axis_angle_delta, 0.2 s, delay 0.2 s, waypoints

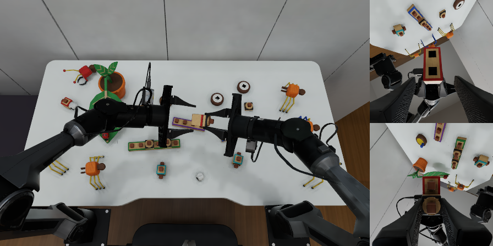R 251 -80 249, 37 79 -48, -88 14 -45, 30. L 259 -23 253, 8 -92 -39, 89 -11 44, 62. Camera -1 -1 854, 38 -1 -93, -2 -100 1

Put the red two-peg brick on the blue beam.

right position: -0.1 0.1 0.0; rotation: -0.48 0.64 0.61 0.3; gripper: 0.0
left position: 0.1 -1.0 -1.0; rotation: 0.61 0.47 0.63 0.9; gripper: 6.1
